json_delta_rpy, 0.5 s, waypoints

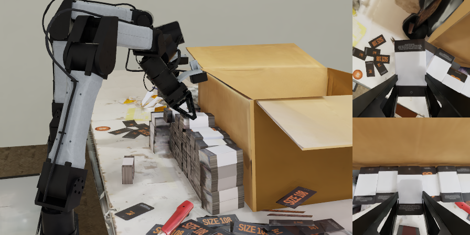R 358 4 181, 60 -6 -80, -4 -100 5, 46. L 354 269 194, 35 21 -91, 49 -87 -1, 46. Camera 34 -1218 508, 22 94 -26, 97 -23 0

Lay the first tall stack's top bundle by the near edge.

{"right": {"position": {"x": 7.1, "y": 5.6, "z": 18.1}, "rotation": {"roll": 2.1, "pitch": -2.5, "yaw": -0.2}, "grip": 0.29}, "left": {"position": {"x": 4.5, "y": -0.5, "z": 5.2}, "rotation": {"roll": 0.0, "pitch": -1.0, "yaw": 0.1}, "grip": 0.29}}
